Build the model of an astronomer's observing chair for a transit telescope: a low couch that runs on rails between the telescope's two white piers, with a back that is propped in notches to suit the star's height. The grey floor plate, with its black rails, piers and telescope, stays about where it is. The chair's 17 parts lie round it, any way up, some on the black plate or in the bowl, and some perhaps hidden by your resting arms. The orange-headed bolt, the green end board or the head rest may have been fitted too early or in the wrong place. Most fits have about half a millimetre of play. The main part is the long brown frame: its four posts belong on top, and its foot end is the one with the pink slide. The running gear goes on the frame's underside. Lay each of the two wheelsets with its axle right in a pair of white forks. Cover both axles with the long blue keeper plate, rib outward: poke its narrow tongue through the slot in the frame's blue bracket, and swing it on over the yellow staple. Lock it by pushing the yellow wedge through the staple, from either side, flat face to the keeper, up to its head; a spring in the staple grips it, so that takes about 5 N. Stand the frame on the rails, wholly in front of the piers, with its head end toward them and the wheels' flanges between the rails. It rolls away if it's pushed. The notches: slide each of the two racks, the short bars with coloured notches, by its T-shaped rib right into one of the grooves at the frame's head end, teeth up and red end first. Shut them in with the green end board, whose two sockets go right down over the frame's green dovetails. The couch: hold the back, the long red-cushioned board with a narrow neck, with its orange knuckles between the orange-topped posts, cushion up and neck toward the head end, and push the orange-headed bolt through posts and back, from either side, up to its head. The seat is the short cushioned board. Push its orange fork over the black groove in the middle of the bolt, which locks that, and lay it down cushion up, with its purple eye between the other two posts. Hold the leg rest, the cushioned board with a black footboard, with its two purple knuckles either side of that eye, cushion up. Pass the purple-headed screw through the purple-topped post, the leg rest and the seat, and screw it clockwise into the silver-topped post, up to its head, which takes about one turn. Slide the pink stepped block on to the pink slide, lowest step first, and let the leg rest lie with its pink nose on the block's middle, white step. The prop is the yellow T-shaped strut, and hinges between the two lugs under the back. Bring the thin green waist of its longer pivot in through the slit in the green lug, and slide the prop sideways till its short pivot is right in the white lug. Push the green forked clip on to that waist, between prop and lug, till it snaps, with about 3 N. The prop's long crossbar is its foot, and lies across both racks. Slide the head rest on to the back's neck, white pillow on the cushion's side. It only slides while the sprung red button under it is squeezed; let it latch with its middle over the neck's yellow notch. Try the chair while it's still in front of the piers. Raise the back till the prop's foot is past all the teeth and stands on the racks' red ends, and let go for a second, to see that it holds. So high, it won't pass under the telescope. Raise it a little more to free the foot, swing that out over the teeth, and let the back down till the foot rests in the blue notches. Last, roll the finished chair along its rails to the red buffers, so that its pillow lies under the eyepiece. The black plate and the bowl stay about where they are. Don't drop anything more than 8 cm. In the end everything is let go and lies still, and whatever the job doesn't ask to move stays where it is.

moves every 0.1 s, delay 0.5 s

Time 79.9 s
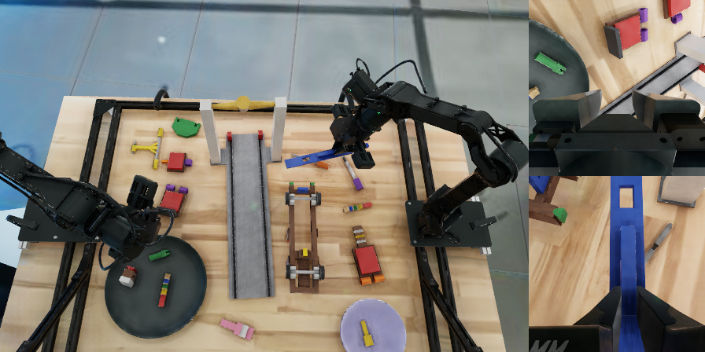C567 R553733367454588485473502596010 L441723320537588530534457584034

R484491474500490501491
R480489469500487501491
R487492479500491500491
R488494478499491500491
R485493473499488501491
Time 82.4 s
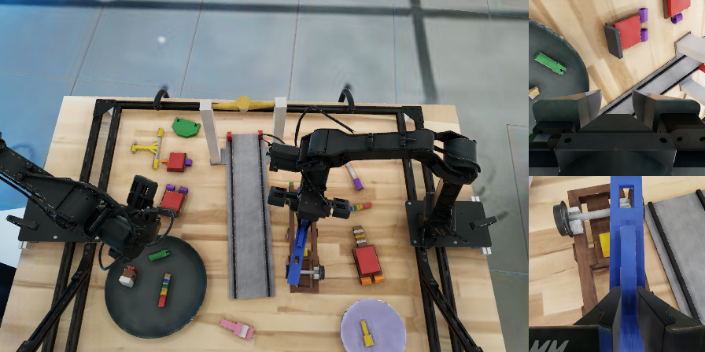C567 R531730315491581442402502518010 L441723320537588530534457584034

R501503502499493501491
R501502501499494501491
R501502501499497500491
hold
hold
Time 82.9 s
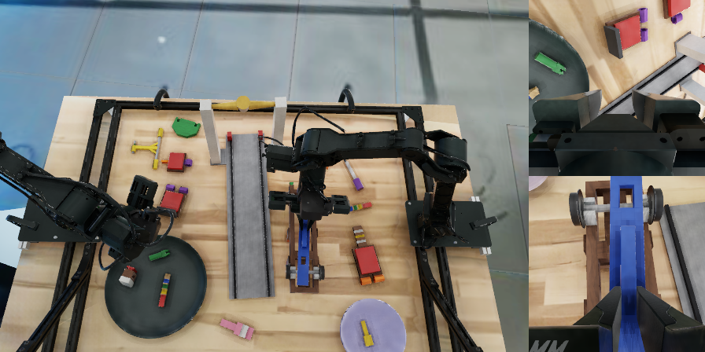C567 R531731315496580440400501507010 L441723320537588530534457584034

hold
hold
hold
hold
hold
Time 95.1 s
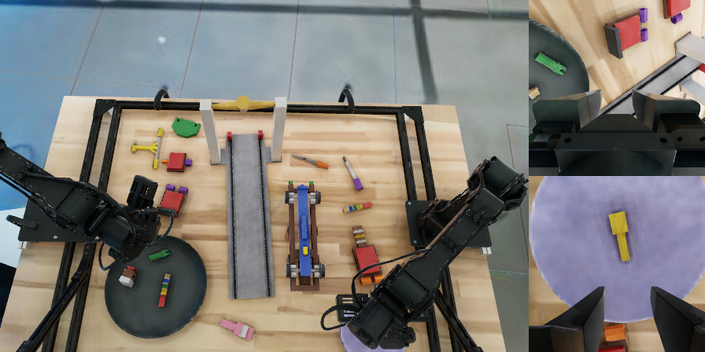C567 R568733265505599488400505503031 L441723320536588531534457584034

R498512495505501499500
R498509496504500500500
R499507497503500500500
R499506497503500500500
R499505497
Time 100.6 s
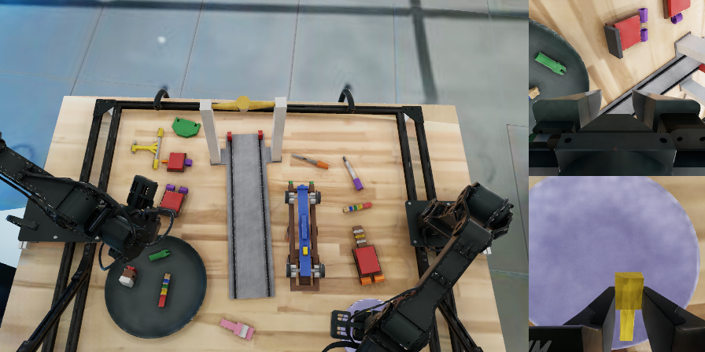C567 R562732261502600502403502523017 L441723320536588531534457584034

R478488519500513500490
R475489522500515501490
R478491519500513500490
R477495519500513500490
R475498522500515500490
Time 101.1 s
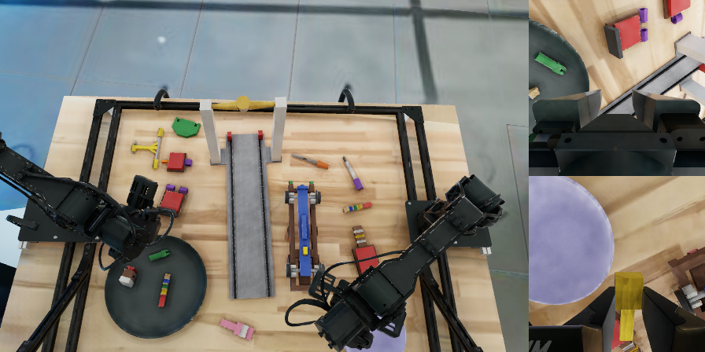C567 R549719272502600501415501552017 L441723320536588531534457584034

R478498520499513501490
R479502518499513501490
R475507520500515501490
R479507517500513500490
R481509516500514500490
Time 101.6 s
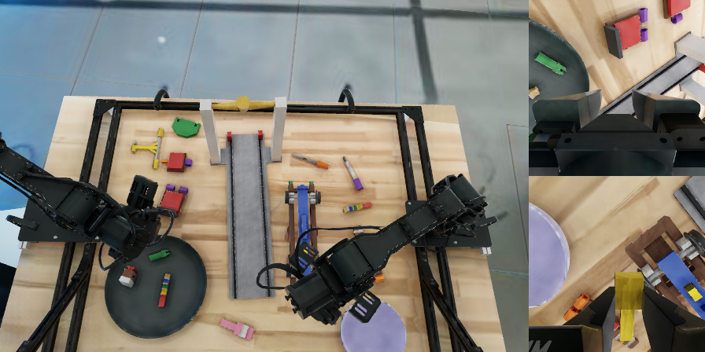C567 R537716282502600501430501571017 L441723320537588530534457584034

R478514518500516501490
R482512515500513501490
R485514514499513500490
R485516513499514500490
R487515512500513501490
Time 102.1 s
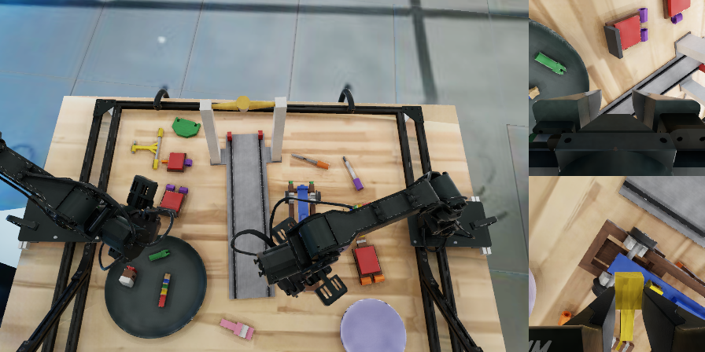C567 R528719290502600501448501585017 L441723320537588530534457584034

R491513509500511501490
R493512508500511500490
R494512506500510500490
R495509504500508501490
R497506503500505501490
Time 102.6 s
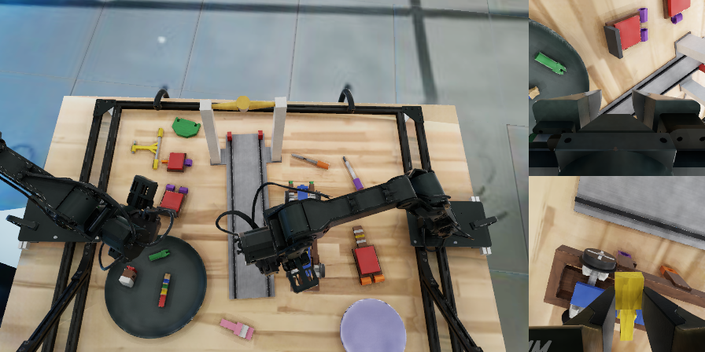C567 R519727298502600500472500596017 L441723320537588530534457584034

R499505503500506500490
R499505501500506500490
R500505501500507500490
R500504501499506500490
R500505502499506500490
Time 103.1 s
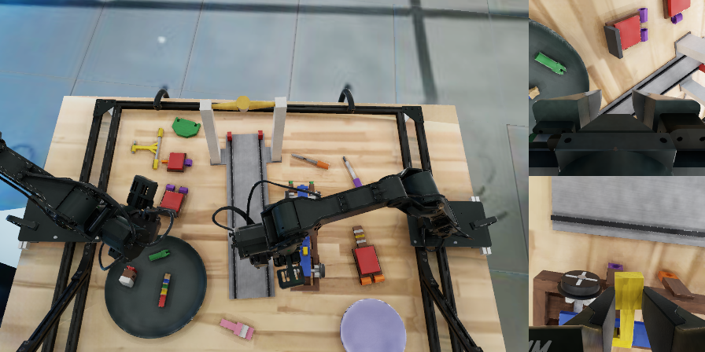C567 R517732301501600500486500599017 L441723320537588530534457584034

R500503501500505501490
R500503501500504501490
hold
hold
hold
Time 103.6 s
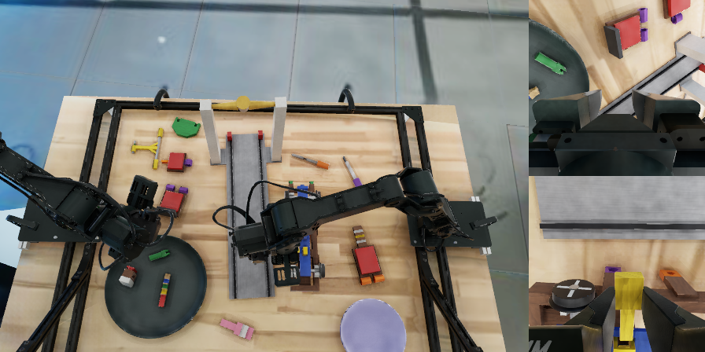C567 R517735302502600500496500600017 L441723320537588530534457584034

hold
hold
L506501498499499498500
L512502495498497495500
L514502494497496494500
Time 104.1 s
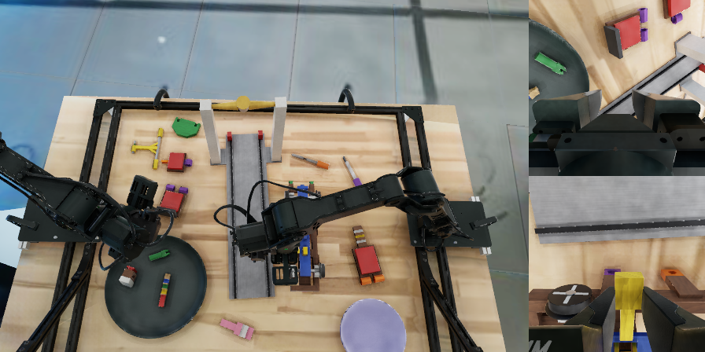C567 R517736302501600500500500600017 L441723320537588530534457584034

L514502495497496494500
L509501497498498496500
L509502497498498496500
L512502496498497495500
L514502495497496494500
L514502495497496494500
L514502495497496494500
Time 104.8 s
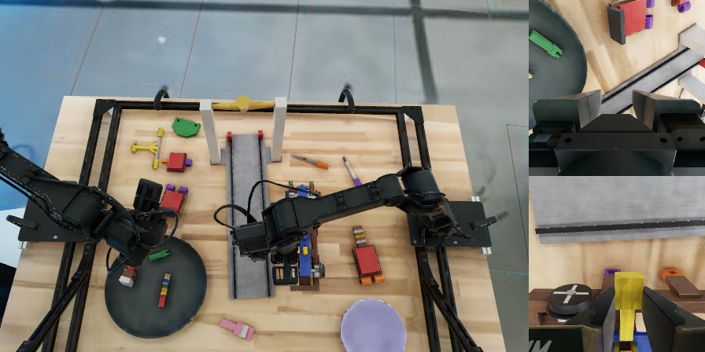C567 R517736302501600500500500600017 L447723318543586529526458587034

L511501496498497495500
L511501496498497495490
L513502496498497495490
L514502495497496494493
L514502495497496494500
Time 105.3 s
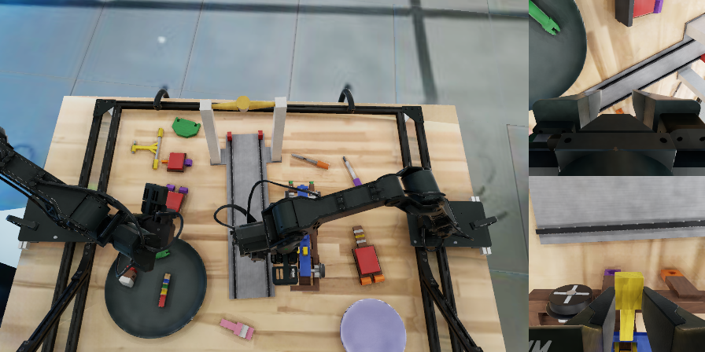C567 R517736302501600500500500600017 L453724315549583527517460590034

L514502495497496494500
L510501496498498495500
L510501496498498495493
L512502496498497495493
L514502495497496494500
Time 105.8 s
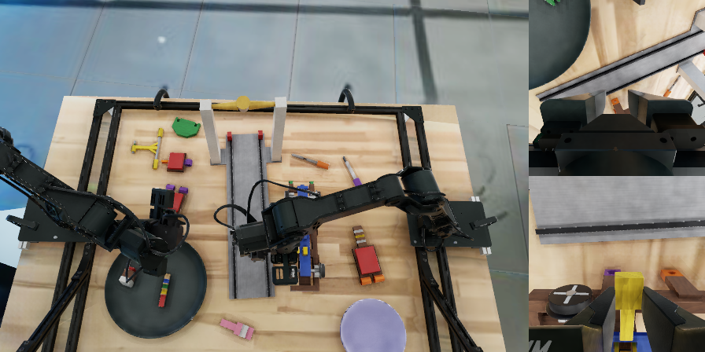C567 R517736302501600500500500600017 L460725313555579527508463593024

L514502494497496494500
L515501494497496493500
L511501496498497495500
L510501497498497495493
L512502496498497495493
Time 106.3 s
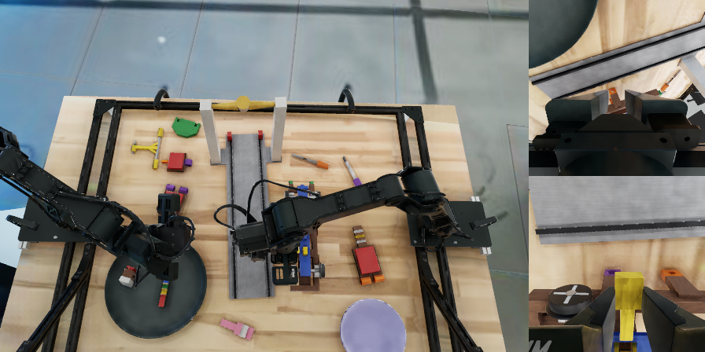C567 R517736302501600500500500600017 L466726311561575527500467594018

L514502495497496494500
L514501494497496494500
L514501495497496494500
L511501496498498496500
L511501496498498495500
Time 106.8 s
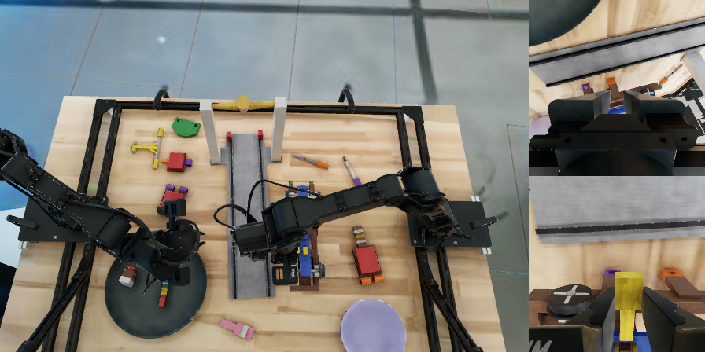C567 R517736302501600500500500600017 L472727308566570527491471595011

L513501496497497494500
L514502495497496494500
L514502495497496494500
L514501495497496493500
L511500496498497495500
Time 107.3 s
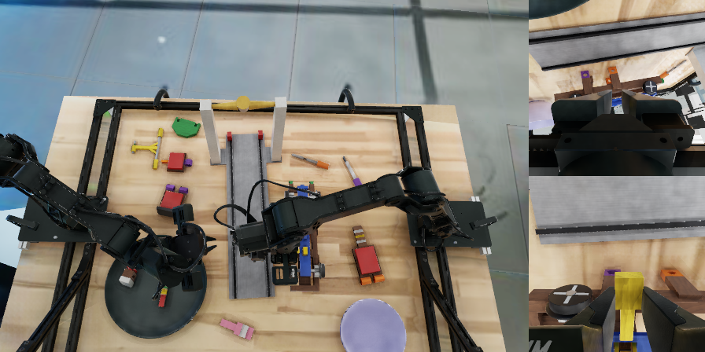C567 R517736302501600500500500600017 L478728306571565528484477596011

L511500497498497496490
L513500496497497495490
L513501495497497494500
L512501496498497494500
L511501496498497495500
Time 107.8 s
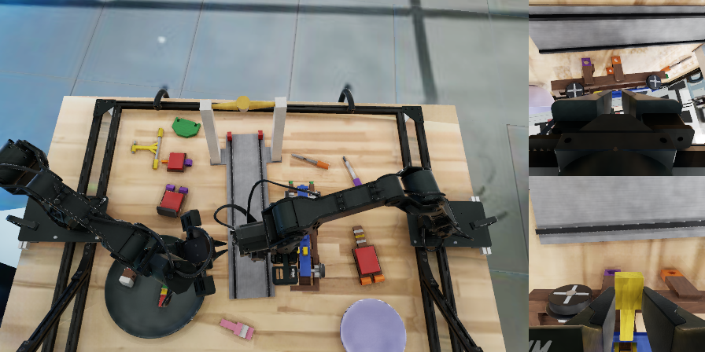C567 R517736302501600500500500600017 L485729303576558529475484596011

L510501496498497496500
L508501497498498496500
L507500498498498497500
L507500498498498497500
L507501497499498497500
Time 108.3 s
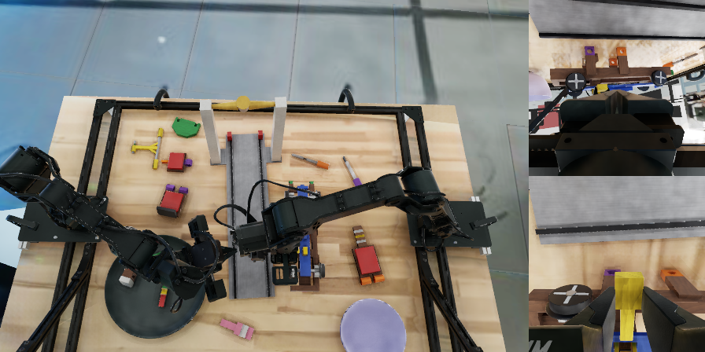C567 R517736302501600500500500600017 L490729301579553531470490595000

L506501498499498497500
L505500498
L505500498499499498500
L505500498499499497500
L505501498499499498500
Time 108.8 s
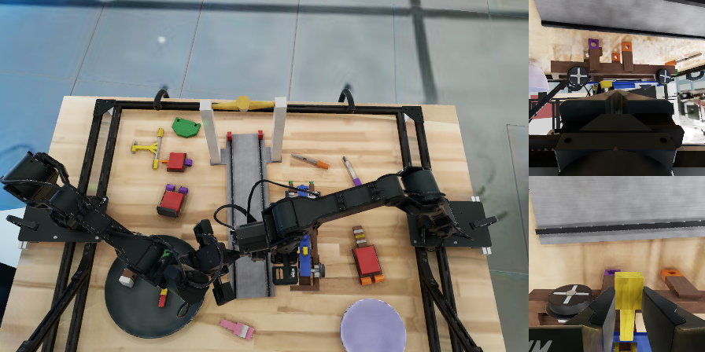C567 R517736302501600500500500600017 L494730300581549532466495594000

L505500499499498498500
L505501498499499498500
L505501498499499498500
L505501498499499498500
L505501498499499498500
